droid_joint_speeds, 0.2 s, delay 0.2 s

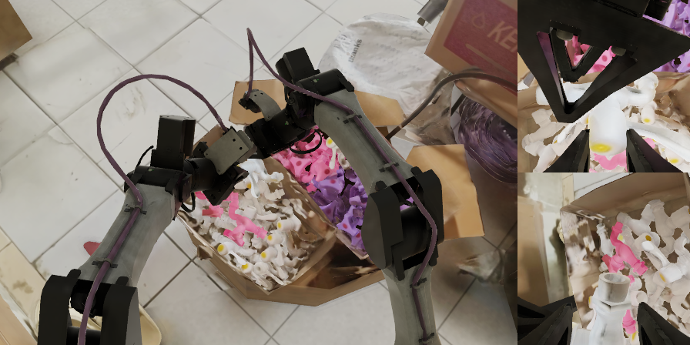R joints 21 133 121 -65 -38 -10, 425 50 499, -7 64 -77, 56 -61 -56, 43. L joints -10 93 60 -22 33 34, 376 74 511, 39 -62 -69, -82 -56 4, 23. Camera 10 50 1299, 42 -2 -91, -2 -100 1

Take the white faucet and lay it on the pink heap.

[0.01, 0.00, -0.01, 0.01, 0.00, 0.01, 0.51, 0.00, 0.00, 0.00, 0.00, 0.00, 0.00, 1.00]
